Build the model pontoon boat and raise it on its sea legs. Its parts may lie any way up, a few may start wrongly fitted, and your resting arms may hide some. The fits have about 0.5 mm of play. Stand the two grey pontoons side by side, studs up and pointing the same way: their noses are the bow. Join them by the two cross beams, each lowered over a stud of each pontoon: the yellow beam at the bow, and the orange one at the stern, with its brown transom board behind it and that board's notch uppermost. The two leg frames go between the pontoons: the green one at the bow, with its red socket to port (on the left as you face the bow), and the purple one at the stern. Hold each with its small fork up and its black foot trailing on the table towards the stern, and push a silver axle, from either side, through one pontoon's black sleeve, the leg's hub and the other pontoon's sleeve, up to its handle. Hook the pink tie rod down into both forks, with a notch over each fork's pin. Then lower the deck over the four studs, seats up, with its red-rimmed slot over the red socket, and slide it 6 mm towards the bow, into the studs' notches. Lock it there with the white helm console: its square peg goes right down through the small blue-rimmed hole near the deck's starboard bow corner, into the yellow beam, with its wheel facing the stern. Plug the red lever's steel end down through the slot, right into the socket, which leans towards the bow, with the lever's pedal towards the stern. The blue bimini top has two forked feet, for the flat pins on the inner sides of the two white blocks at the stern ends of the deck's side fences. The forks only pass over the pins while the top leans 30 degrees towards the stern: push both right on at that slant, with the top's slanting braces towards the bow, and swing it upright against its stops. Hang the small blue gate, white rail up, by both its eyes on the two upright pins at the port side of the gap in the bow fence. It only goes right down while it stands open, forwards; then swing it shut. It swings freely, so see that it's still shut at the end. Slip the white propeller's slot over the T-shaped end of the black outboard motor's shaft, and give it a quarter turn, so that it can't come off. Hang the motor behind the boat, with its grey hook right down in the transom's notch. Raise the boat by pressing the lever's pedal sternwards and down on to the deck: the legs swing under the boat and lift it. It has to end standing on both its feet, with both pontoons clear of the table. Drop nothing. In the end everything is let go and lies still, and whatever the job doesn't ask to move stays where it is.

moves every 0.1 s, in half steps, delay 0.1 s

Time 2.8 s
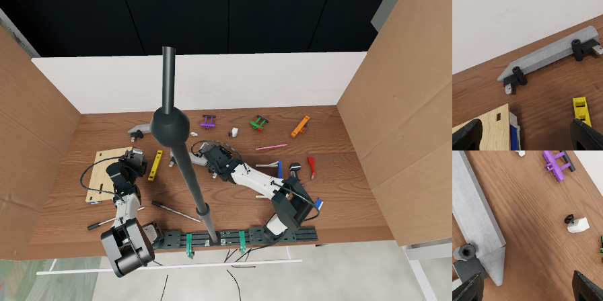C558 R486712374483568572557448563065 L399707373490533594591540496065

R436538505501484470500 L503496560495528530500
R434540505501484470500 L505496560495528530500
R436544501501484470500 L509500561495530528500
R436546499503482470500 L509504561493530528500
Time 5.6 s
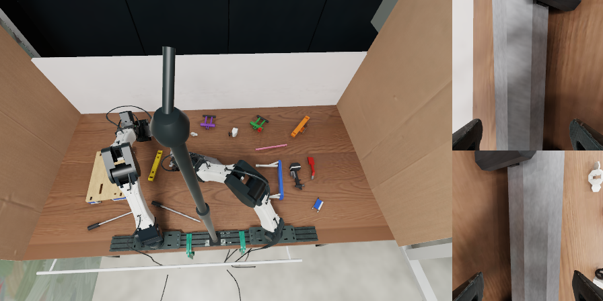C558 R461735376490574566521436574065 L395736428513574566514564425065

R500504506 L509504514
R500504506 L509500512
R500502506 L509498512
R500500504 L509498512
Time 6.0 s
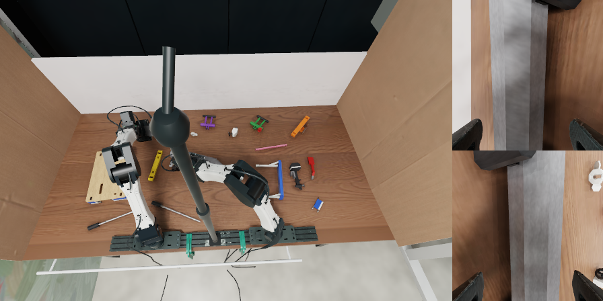C558 R461736376491574567520436574065 L395737429513574566514564424065

L509498512
L510498510
L510498510
L510498510
L510498510
L510498510
L510500510
L508500508
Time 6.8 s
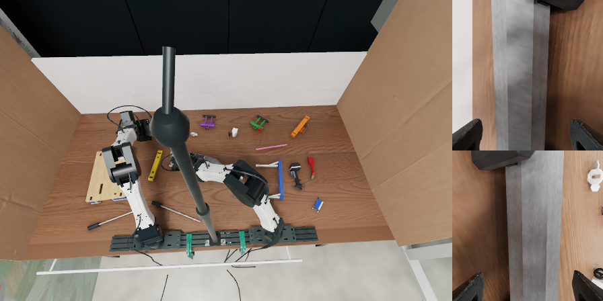C558 R461736377492574567520435574065 L395736429513574566513565425065

L506502504
L504502504
L502500504
L502500504
L504500504
L504502504
L504502502
L504502502
L504502502
L504502502
L504502502
L502502502
hold
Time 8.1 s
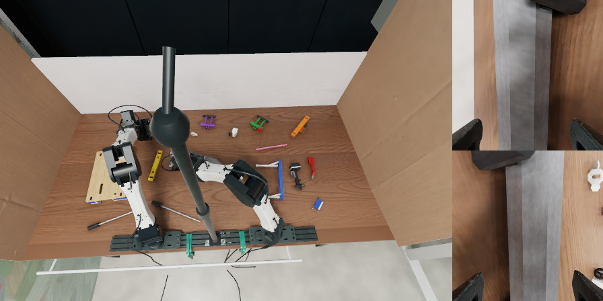C558 R461736377492574567520435574065 L396737430513574566513565425065

hold
L502498504
L502496504
hold
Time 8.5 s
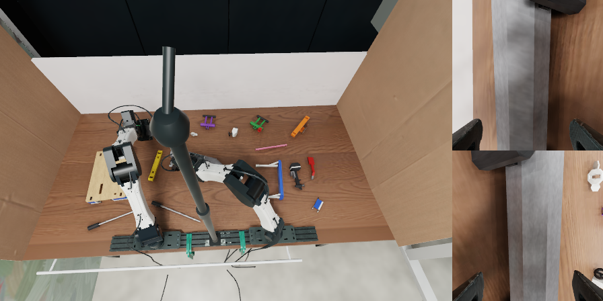C558 R461736377492574567520435574065 L396737430513574566513565425065

hold
hold
R497514520500498502500 L503510518502500500500
R496524536 L504520532504498498500
R498534540498498502500 L504528538
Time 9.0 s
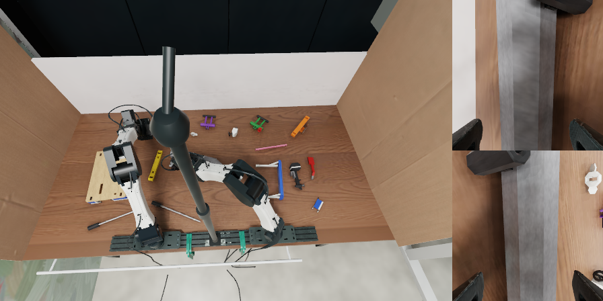C558 R461736379491573568522435573065 L396737432513574566512565425065

R499530526496496500500 L503524528
R493524516496494502500 L499516524502494498500
R489520512496494502500 L497510522502494498500
R491520512496494502500 L497508520502494500500
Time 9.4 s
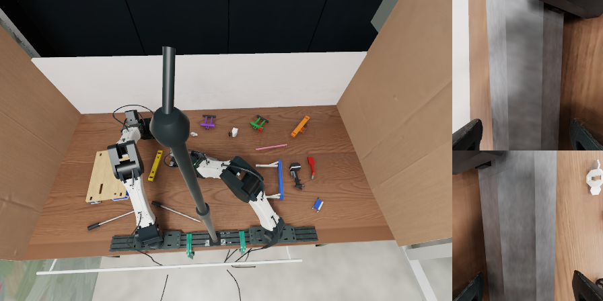C558 R461741385491572569522434572065 L397742436514573567512565425065

R494520510496496502500 L497510516
R494518508 L499512514
R492516506 L497510516
R494512504 L495506512
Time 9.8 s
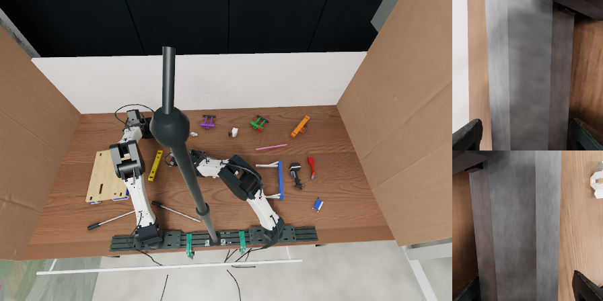C558 R461743387491572568522434572065 L398744439514573567512565425065

R498508496498498500500 L494502504
R500504490 L492498496500498500500
R500502490 L492498496
R500502490 L492498496
R500502490 L492498496
R500502490 L492498496
R500502490 L492498496
R500502490 L494498496
R500502490 L494498496
R500502492 L494498496
R502504492 L494498496
R502502494 L494498496
R502502494 L496498496
R502502494 L496498496
R502502494 L496498496
R502502494 L494498496
R502502494 L496498496
R502502494 L496498496
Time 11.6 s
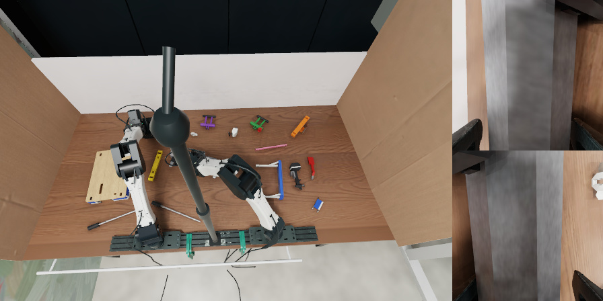C558 R461744388491572568522434572065 L398745439514573567512566425065

R502502494 L496498496
R502502494 L498498496
R500502496 L498498496
L498498496
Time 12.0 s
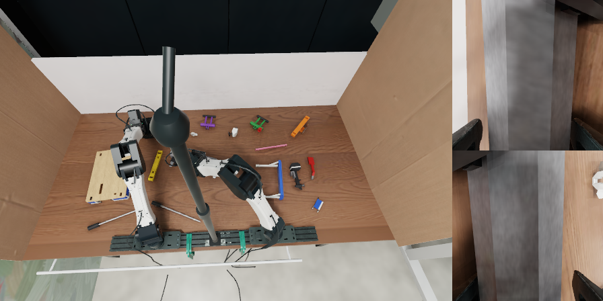C558 R461744388491572568522435572065 L398745439514573567512566425065

L498498496
hold
L498498496
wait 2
R500502498498500498460 L500498498500498500460
R500502498500500498460 L500498498500498500460
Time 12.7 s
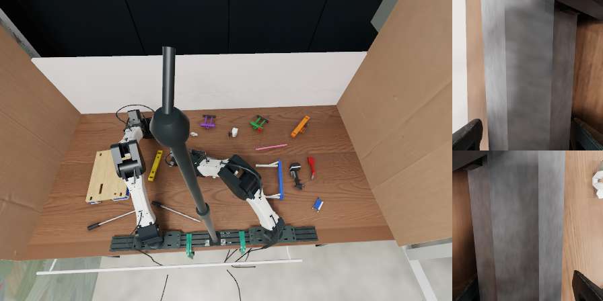C558 R461744387491573568521435573057 L398745439513573567512566426057

R496496504502502500460 L500496498498498500460
R496496504502502500460 L498496498498498500460
R496496504502502500460 L498496498500498500460
R496496504 L498494498
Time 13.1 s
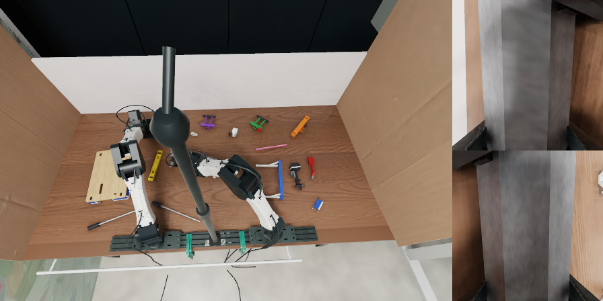C558 R462745387491574567521436574050 L398745439513573567512566426050

R496496504 L498496498
R496496504 L498496498
R496496504 L498496498
R496496504 L498496498
R496496504 L498496498
R496496506 L498496498
R496496506 L500496498
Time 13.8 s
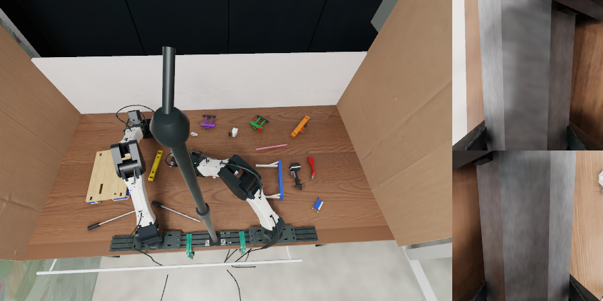C558 R462745387491574567521436574050 L398745439513573567512566426050

R496496506 L500496498
R496496506 L500496500
R496496506 L498496500
R496496506 L498496500
R496496506 L498496500
R496496506 L498496500
R496496506 L500496500
R496496506 L500496500
R496496506 L498496500
R498496506 L498496500
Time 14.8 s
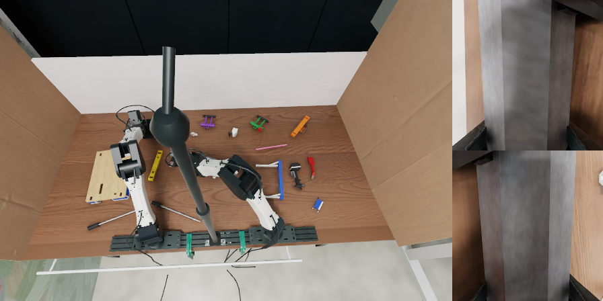C558 R462745387492574567521436574050 L398745439513573567513566426050

R498496504 L498496500
R498496504 L500496500
R498496504 L500496500
R498496504 L498496500
R500496504 L498496500
R500496504 L500496502
R500496504 L500496502
R502466504502502504490
R506436504500504508490 L498498500
R508410504499506512490 L500500500
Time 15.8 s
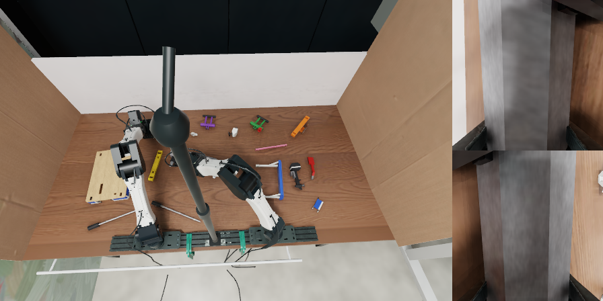C558 R462744387492574566521436574050 L398745439513573567513566426050

R518414497495510520490 L502470500
R520424493493516528490 L504440502
R531438489488520531490 L504410506504498500490
R528456493491518528490 L499410520512498501490
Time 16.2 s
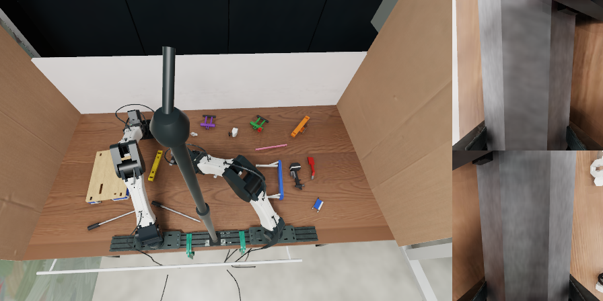C558 R464738384493577563524440576050 L398745436513577562514561422050

R535466488488522531490 L509414516512496497490
R541470480482526535490 L522420505508492492490
R539464480482530539490 L534426494502490490490
R529456485484532543490 L545438486499490486490
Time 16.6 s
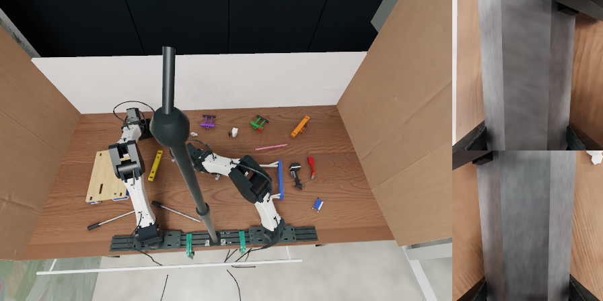C558 R469735382491581558538449577050 L399741433513579560519557420050

R529460483484532545490 L559446473493486480490
R537468476480532545490 L566452463487482475490
R533476480482526535490 L551452476493484480490
R533478480482526537490 L553444483495482480490
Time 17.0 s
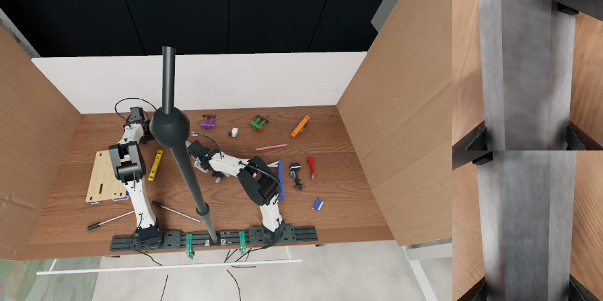C558 R474732380486583554557462573050 L407738426516584552530546417050

R535480476480526541490 L557444477493480476490
R543482474478530543490 L570450465487476471490
R539476478480532547490 L578452464488476467490
R523476481486524537490 L559458479493482474490
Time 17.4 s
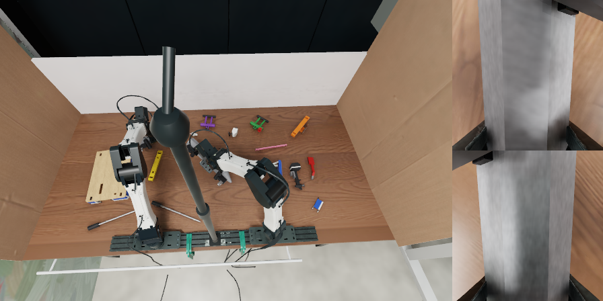C558 R480732378481586548571478567050 L415735419519587545544533417050

R523480477484524537490 L559464477491480474490
R529482475482524539490 L566470467487480469490
R527484479484520533490 L559470475491484474490
R527480481484522535490 L567466475493484472490
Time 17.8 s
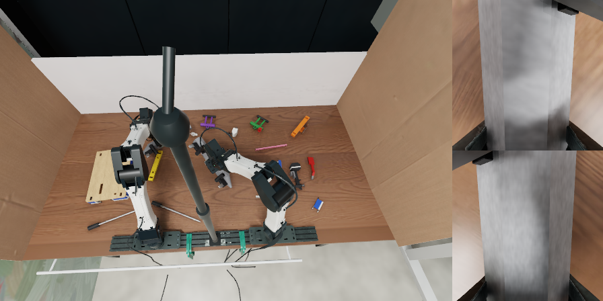C558 R485732375475586544580493559050 L423734411523590537557519420050

R527480477482524539490 L572466469489480469490
R523482477484520533490 L561468477493486474490
R523482479484522537490 L567468475491484472490
R525482475482522539490 L572470465488482467490
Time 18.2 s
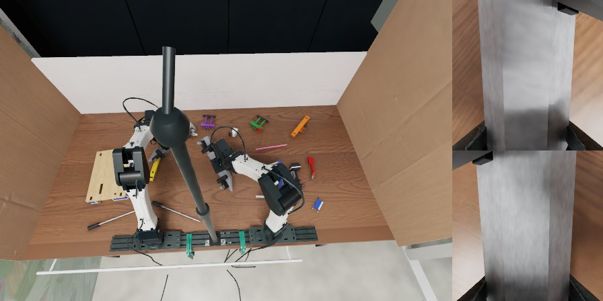C558 R490731374469586541587507549050 L431734405529590532566506425050

R523484477484518533490 L561470473491486472490
R523484477484520535490 L567468471489484469490
R523484473484522539490 L574470466486480467490
R521486475484518533490 L563472475489484471490
